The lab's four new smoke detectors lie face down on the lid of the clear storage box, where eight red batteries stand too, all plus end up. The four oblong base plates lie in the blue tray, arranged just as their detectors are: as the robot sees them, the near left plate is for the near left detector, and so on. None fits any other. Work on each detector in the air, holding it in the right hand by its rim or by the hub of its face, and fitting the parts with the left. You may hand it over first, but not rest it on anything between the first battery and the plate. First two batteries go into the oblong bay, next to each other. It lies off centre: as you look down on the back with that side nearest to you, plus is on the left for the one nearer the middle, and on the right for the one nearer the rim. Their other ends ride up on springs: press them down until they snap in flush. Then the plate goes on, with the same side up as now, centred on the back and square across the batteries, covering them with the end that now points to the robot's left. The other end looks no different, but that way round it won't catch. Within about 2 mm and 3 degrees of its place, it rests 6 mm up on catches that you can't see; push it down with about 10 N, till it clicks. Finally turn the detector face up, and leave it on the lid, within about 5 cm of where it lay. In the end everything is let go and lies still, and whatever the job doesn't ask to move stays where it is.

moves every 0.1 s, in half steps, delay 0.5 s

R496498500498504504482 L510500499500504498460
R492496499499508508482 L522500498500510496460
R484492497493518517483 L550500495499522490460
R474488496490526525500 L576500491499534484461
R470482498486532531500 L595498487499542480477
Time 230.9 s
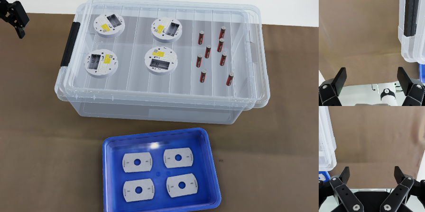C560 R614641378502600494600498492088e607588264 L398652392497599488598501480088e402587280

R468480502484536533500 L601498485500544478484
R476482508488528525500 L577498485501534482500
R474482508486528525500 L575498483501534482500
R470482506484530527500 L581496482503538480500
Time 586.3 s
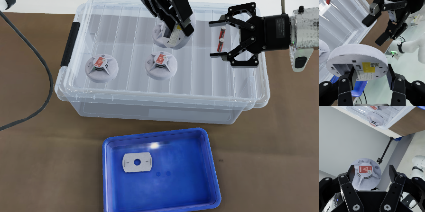C560 R527631370404526510502541409070e610585248 L513621364552582475552446433054e415589282

R487494491476500506500 L521486481493494492490
R491496493482500503500 L517486483495496492490
R493498490488500503500 L517486483496496494490
R495498490490498501500 L517484483496496494490
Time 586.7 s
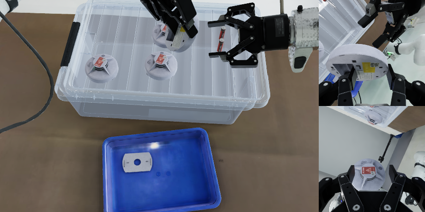C560 R526631369403524509500535406070e610585248 L514621363553580474553444437054e415589282

R495498490492498501500 L517486485496498494490
R495498490492498501500 L513488487498498494490
R497500492494498500500 L505494492
R500500494 L502496498
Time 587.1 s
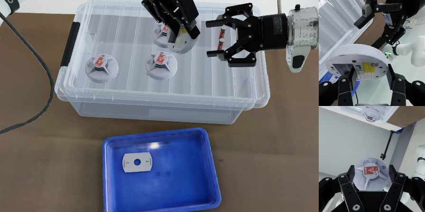C560 R525630369403523508499528404070e610585249 L515621362554580473554442439054e415589281

L498500500
hold
hold
hold
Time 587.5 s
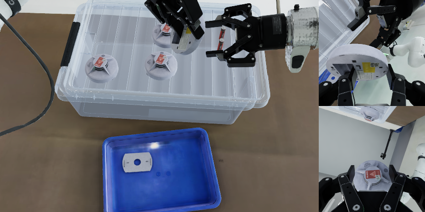C560 R524630369403522507499526403070e609585249 L517619360556578472553440440054e415589281

hold
hold
hold
R494498496500502500500
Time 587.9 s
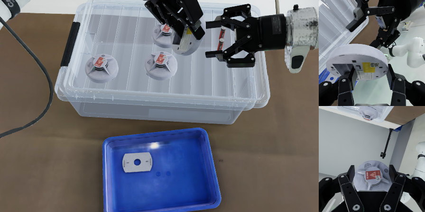C560 R524630368403522506499524403070e610585249 L517619360557578473553440440054e415588280

R487496493
R479490491498504502500
R475488490496506502500
R475484492496508504500
R481484493498510504500
R481478493500508504500
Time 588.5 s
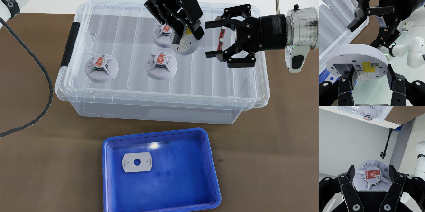C560 R524630368403522506500524403070e610585249 L517619360557578473553440441054e415588280

R481474493500508504500
R483472493500508504500
R484472495500508504500
R490478495500508504500
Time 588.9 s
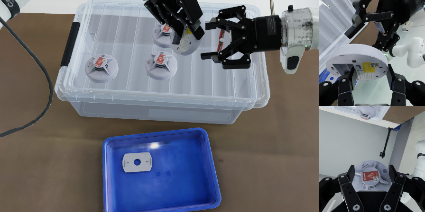C560 R521630367403522505500523403070e609585249 L517619360557578473553440441054e415588280

R494482496500508504500
R498484496500508504500
R498486496500508504500
R498486496500508504460
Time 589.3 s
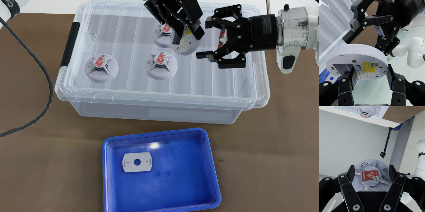C560 R518629367403522506500522403070e609585249 L517619360557578473553440441054e415588280

R498486496500508504460
R499488492500506504460
R501492492500504504460
R501492490500500504460 L504502498
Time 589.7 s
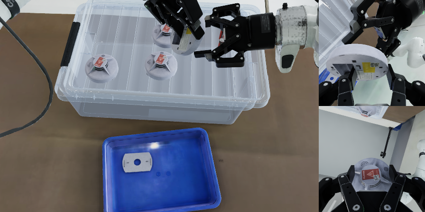C560 R517628367403523506499522402070e609585249 L517619360557578473553440441054e415588280

R499492492502500502460
R497492492502498502460
R498492494
R496492494
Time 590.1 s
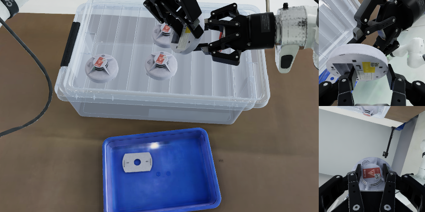C560 R517627367403522509496522403045e609585248 L517619361557577473553440440054e415588280

R496494496
R496494496
R496494496
R496494496
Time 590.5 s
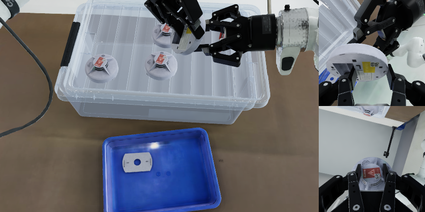C560 R518627367403521510495522403045e610585247 L517619360557577473553440440054e415588280

R496494496
R496494496
R496494496
R498494496
R498496496 L500504502
R498496496 L500504502
R498496496 L500506502
R498498496 L500506502
R498498496 L500506504
R498498498 L500506504
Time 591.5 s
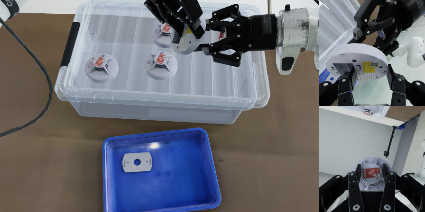C560 R518626367403521510495522403045e610585247 L517618360557577473553440440054e415588280

L500506504
L500506504
L500506504
L500506506
